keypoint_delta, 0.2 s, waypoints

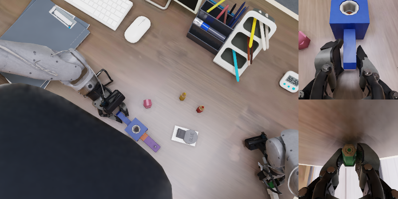R 401 953 -102, 12 90 -41, 96 -1 26, 21. L -92 941 106, 65 48 -59, -67 0 -74, 19. Camera 967, 0 98 18, 100 0 0

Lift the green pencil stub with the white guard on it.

R498486506521499504481499493 L500500500513500515487500486
